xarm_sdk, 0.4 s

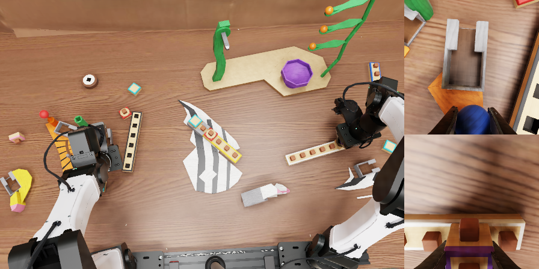R 308 -390 41, 1 0 -100, 23 -97 1, 31. L 304 306 57, 48 9 -87, 18 -98 0, 25. Camera 44 46 888, 34 -2 -94, -6 -100 0
right.set_servo_cartesian([308.1, -390.1, 41.3, 179.7, -0.3, 13.5])
right.set_gripper_position(279)
left.set_servo_cartesian([303.9, 306.2, 57.5, 179.9, -29.5, 10.5])
left.set_gripper_position(226)

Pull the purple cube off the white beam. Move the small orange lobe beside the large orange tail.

right.set_servo_cartesian([308.2, -390.3, 41.2, 179.7, -0.4, 13.5])
right.set_gripper_position(0)
left.set_servo_cartesian([296.0, 305.2, 40.6, 179.9, -29.1, 11.2])
left.set_gripper_position(0)
